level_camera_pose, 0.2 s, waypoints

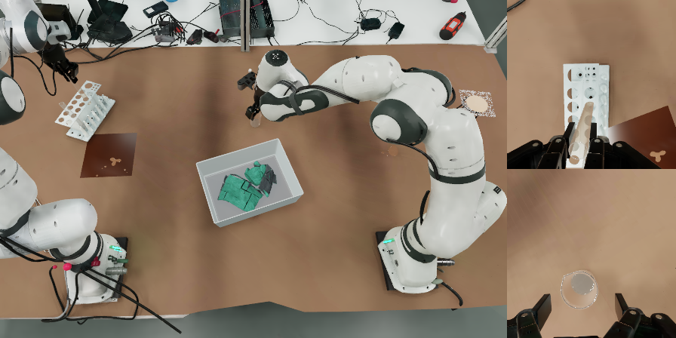R 32 1066 781, -15 98 15, 72 0 69, 77. L -667 928 831, 2 100 3, 94 -1 -33, 19. Camera 1145, 1 90 44, 100 -1 0
R508766445485598515572500569077 L333732458502600503594499467019

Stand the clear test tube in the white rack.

R507768445485598515572500570077 L333733458501600503594500467000
